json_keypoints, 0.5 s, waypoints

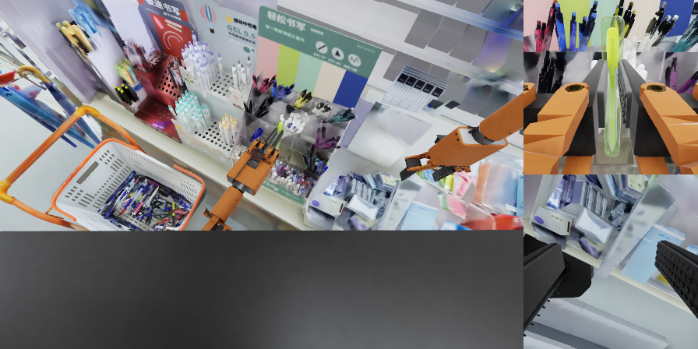R 310 -393 347, 3 1 -100, -2 -100 -1, 72. L 460 -50 310, 85 -52 -6, -52 -85 1, 9. Base. Camera 59 2 908, 42 -1 -91, 0 -100 1
{"right": {"points": [306.6, -394.4, 467.4, 311.2, -346.7, 348.1, 309.4, -438.8, 346.8]}, "left": {"points": [357.7, 12.4, 317.5, 452.4, -62.3, 310.1, 467.4, -37.7, 309.8]}, "base": [0.0, 0.0, 0.000]}

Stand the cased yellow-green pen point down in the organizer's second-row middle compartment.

{"right": {"points": [306.6, -394.5, 467.5, 311.3, -346.7, 348.2, 309.3, -438.9, 346.9]}, "left": {"points": [381.6, 0.9, 302.5, 474.3, -75.3, 293.3, 485.7, -58.8, 293.2]}}
